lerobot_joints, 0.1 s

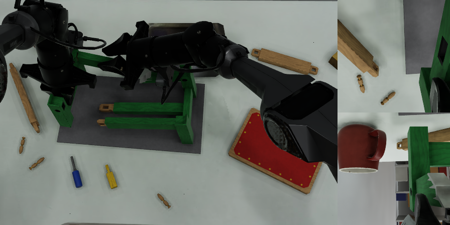R joints 31 160 -122 78 39 75, 447 157 143, 14 84 -52, -99 17 0, 29. L joints -9 136 -88 2 58 -2, 381 244 102, -17 1 -99, -15 -99 1, 14. Camera -23 23 955, 40 1 -92, 2 -100 0
{"right_j1.pos": 31.0, "right_j2.pos": 160.1, "right_j3.pos": -121.8, "right_j4.pos": 78.0, "right_j5.pos": 39.5, "right_j6.pos": 74.6, "right_grip.pos": 29, "left_j1.pos": -8.6, "left_j2.pos": 135.5, "left_j3.pos": -88.1, "left_j4.pos": 1.9, "left_j5.pos": 58.3, "left_j6.pos": -2.4, "left_grip.pos": 14}

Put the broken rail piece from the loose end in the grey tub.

{"right_j1.pos": 31.9, "right_j2.pos": 162.2, "right_j3.pos": -125.4, "right_j4.pos": 75.3, "right_j5.pos": 38.4, "right_j6.pos": 78.1, "right_grip.pos": 28, "left_j1.pos": -8.6, "left_j2.pos": 135.5, "left_j3.pos": -88.1, "left_j4.pos": 1.9, "left_j5.pos": 58.3, "left_j6.pos": -2.4, "left_grip.pos": 0}
